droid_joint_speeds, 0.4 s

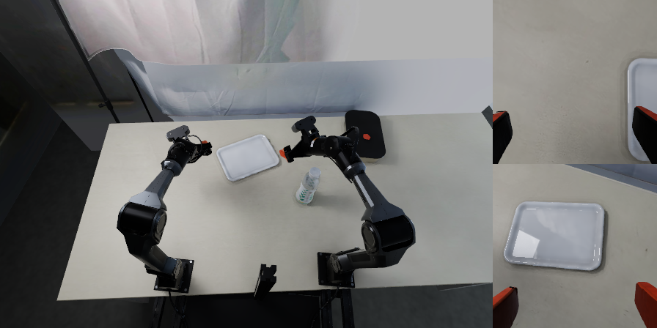R joints 20 85 -71 22 46 -25, 370 -150 253, 51 39 -77, 50 -86 -10, 100. L joints -11 95 -72 15 44 -50, 390 230 175, 42 13 -90, 43 -90 7, 100. Camera -154 34 1020, 51 -1 -86, -3 -100 0

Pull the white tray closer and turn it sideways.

[0.19, 1.09, -0.76, -0.43, 0.42, -0.18, 0.00, -0.10, 1.08, -1.15, 0.17, 0.44, -0.82, 0.00]
